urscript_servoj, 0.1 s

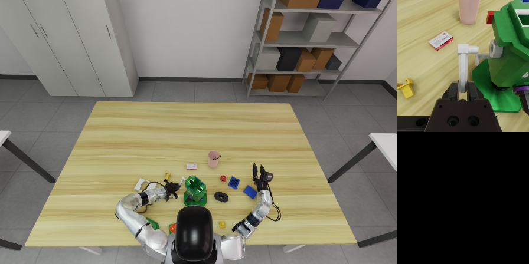R joints -28 -21 -49 -8 24 48 30, 374 -324 262, 100 0 9, -3 94 34, 37. L joints -84 67 -113 -8 88 1 -3, 337 90 102, 56 -51 -65, -68 -74 0, 11. Camera -130 5 1116, 65 -2 -76, 0 -100 3
servoj([-0.4810, -0.3744, -0.8515, -0.1429, 0.4187, 0.8408, 0.5205]) # right
rq_move(144) # right
servoj([-1.4742, 1.1626, -1.9752, -0.1364, 1.5380, 0.0212, -0.0483]) # left
rq_move(221) # left

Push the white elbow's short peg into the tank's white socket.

rq_move(147) # right
servoj([-1.4732, 1.1634, -1.9711, -0.1792, 1.5398, 0.0298, -0.0868]) # left
rq_move(255) # left
